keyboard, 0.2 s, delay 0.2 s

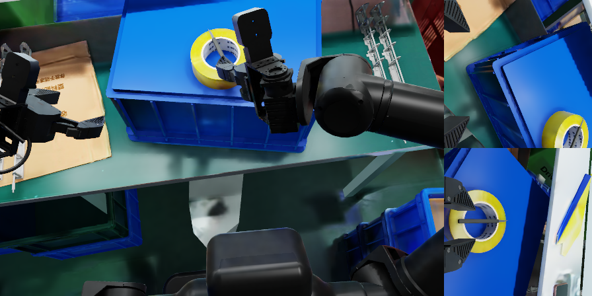R 17 693 453, -28 67 69, 93 0 37, 42. L -299 744 370, 29 80 52, 87 0 -49, 108. Camera 1091, -2 94 35, 100 2 0

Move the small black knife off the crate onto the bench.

R> a6 r1 w1 x1 L> r2 w1 k1
